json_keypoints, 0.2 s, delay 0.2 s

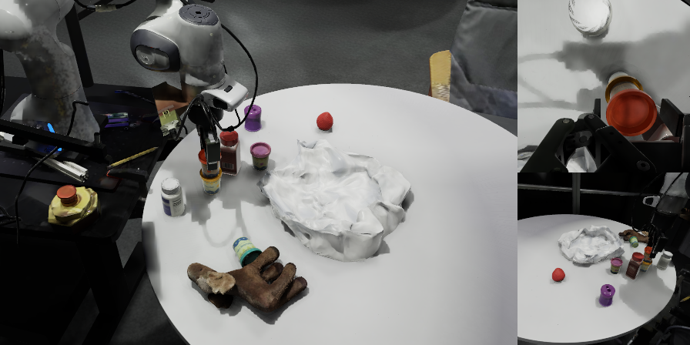R 365 -38 99, -1 0 -100, -50 87 0, 67. Camera 701 -905 906, -18 71 -68, 97 25 0
{"arm": {"points": [365.9, -37.8, 218.7, 387.1, -75.8, 98.7, 343.4, -0.3, 98.7]}}

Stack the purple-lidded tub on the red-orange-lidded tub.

{"arm": {"points": [367.9, -36.6, 239.6, 389.7, -74.9, 119.7, 345.8, 1.0, 119.6]}}
